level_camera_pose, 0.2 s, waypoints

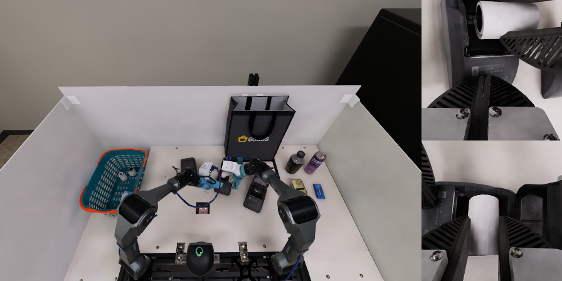R 96 846 473, -44 85 30, 23 -21 95, 26. L 45 865 417, 61 76 23, 77 -51 -38, 0. Camera 1063, 0 76 64, 100 0 0
R524712368456585530523479595026 L511716354561576523577449462000

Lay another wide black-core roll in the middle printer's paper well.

R522713370451581531524479595000 L510718354560577522578449464000
